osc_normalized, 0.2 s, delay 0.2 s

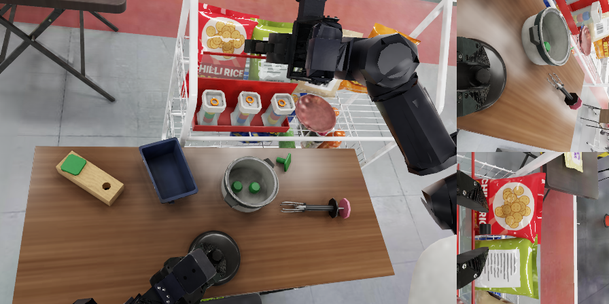R 665 -91 236, 70 -1 -71, -2 -100 0, 55. L 252 28 43, 39 -72 -57, -88 -47 0, 27. Camera 157 204 747, 42 -29 -86, -15 -96 25

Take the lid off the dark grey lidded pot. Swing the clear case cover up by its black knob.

[-0.057, 0.003, 0.055, -0.001, 0.001, -0.002, -0.19, -0.022, 0.043, 0.038, 0.000, 0.000, 0.000, 0.48]
